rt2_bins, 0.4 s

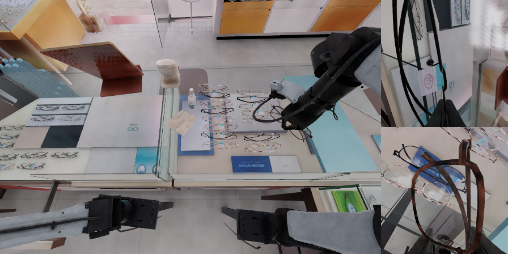R 284 -256 355, 0 1 -100, 67 -74 -1, 31. L 10 637 310, 72 11 -68, 68 0 73, 3. Camera 52 0 767, 43 8 -90, 9 -99 -4

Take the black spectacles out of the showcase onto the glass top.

0 116 164 127 127 128 169 186 159 96 127 126 129 136 255
